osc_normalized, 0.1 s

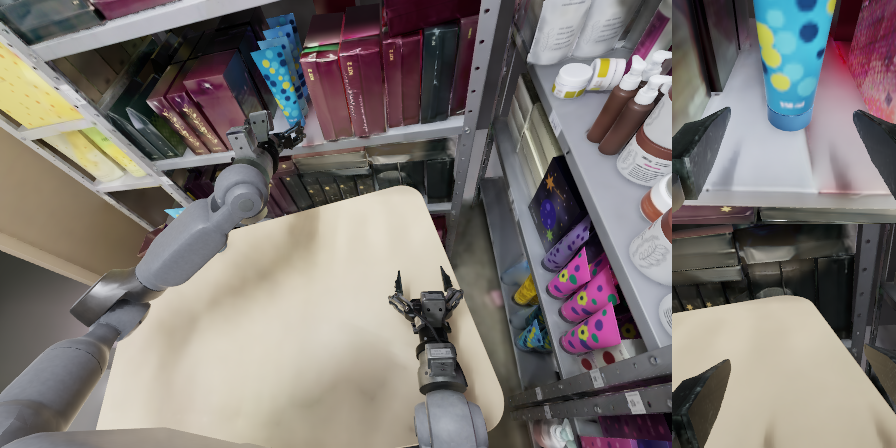R 424 -209 88, 95 14 -26, 15 -99 1, 88. L 731 121 269, 96 7 -28, 8 -100 0, 79. Camera 148 -206 728, 51 27 -82, 14 -96 -23

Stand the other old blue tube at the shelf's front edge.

[0.000, 0.000, 0.000, 0.000, 0.000, 0.000, -1.00, -0.068, 0.012, -0.002, 0.002, -0.013, 0.043, -0.80]
